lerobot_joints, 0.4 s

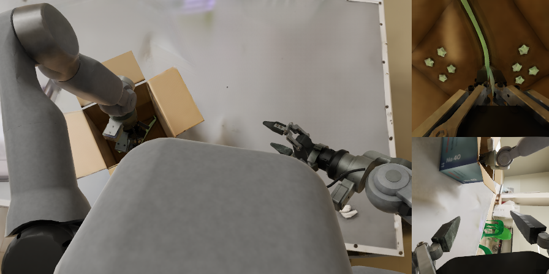R joints -11 -1 -52 129 -30 16 2, 360 -96 330, 42 80 -43, 20 37 90, 88. L joints 141 68 -38 -89 30 -22 2, 368 299 20, -11 -4 -99, 10 99 -5, 7. Camera 29 2 1116, 35 6 -93, 18 -98 0
{"right_j1.pos": -11.4, "right_j2.pos": -0.6, "right_j3.pos": -51.8, "right_j4.pos": 129.0, "right_j5.pos": -29.9, "right_j6.pos": 15.7, "right_j7.pos": 2.2, "right_grip.pos": 100, "left_j1.pos": 140.8, "left_j2.pos": 67.6, "left_j3.pos": -38.3, "left_j4.pos": -89.1, "left_j5.pos": 29.8, "left_j6.pos": -21.5, "left_j7.pos": 1.6, "left_grip.pos": 8}

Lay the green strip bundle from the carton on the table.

{"right_j1.pos": -11.4, "right_j2.pos": -0.6, "right_j3.pos": -51.8, "right_j4.pos": 129.0, "right_j5.pos": -29.9, "right_j6.pos": 15.7, "right_j7.pos": 2.2, "right_grip.pos": 100, "left_j1.pos": 133.7, "left_j2.pos": 67.0, "left_j3.pos": -36.4, "left_j4.pos": -94.1, "left_j5.pos": 33.5, "left_j6.pos": -23.5, "left_j7.pos": 0.6, "left_grip.pos": 0}
